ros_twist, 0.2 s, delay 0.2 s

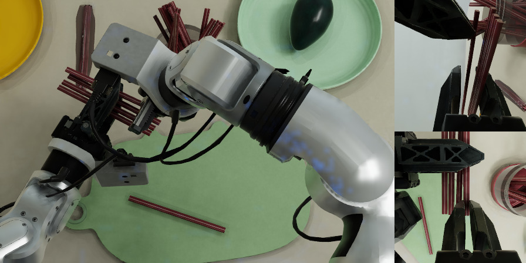R 334 45 117, 19 38 -91, 89 -45 0, 5. L 362 89 104, 89 -45 -2, -1 1 -100, 17. Camera 26 -20 833, 36 2 -93, 0 -100 -2

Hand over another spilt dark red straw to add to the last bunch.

right_twist: {linear: {x: -0.002, y: -0.001, z: 0.002}, angular: {x: -0.14, y: 0.10, z: -0.04}}
right_gripper: {position: 0.000}
left_twist: {linear: {x: 0.000, y: 0.000, z: 0.000}, angular: {x: -0.01, y: 0.00, z: -0.02}}
left_gripper: {position: 0.019}
